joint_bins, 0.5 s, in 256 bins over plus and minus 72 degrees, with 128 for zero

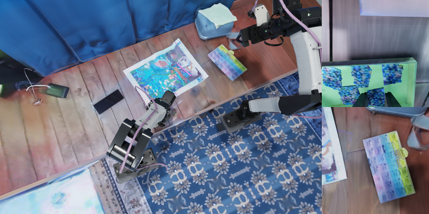R joints -13 75 92 -78 -5 -10, 282 -359 313, 49 -2 -87, -2 -100 1, 90. L joints -53 97 48 -43 0 -63, 150 108 18, -1 2 -100, 18 -98 -2, 13. Camera -13 179 931, 24 -11 -96, -40 -92 1

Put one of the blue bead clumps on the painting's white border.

128 128 128 128 128 128 255 125 148 165 112 128 170 24
